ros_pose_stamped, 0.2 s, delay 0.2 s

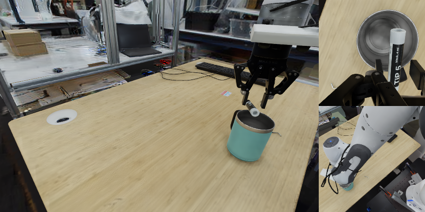R 405 293 146, -6 12 -99, 91 42 0, 40. Camera 314 746 360, 59 -62 -52, -71 -70 3
pose: {position: {x: 0.4046, y: 0.2927, z: 0.1463}, orientation: {x: -0.536, y: -0.841, z: -0.035, w: 0.058}}
gripper: {position: 0.0397}

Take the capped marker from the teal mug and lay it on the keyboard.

pose: {position: {x: 0.4020, y: 0.2961, z: 0.1361}, orientation: {x: -0.532, y: -0.844, z: -0.034, w: 0.058}}
gripper: {position: 0.0400}
